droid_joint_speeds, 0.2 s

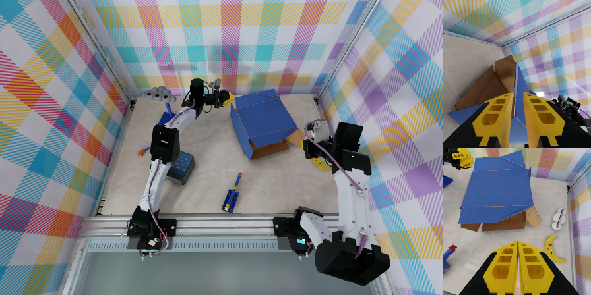R joints -15 56 56 -47 -22 -22, 278 -324 225, 71 18 -68, 24 -97 0, 0. L joints -18 154 133 9 61 -60, 577 -41 170, 17 -98 -9, -33 -15 93, 17. Camera -109 0 850, 51 1 -86, 0 -100 -2

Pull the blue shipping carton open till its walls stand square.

[0.00, 0.00, 0.00, 0.00, 0.00, 0.00, 1.00, -0.04, 0.15, 0.22, 0.02, 0.01, -0.05, 0.82]
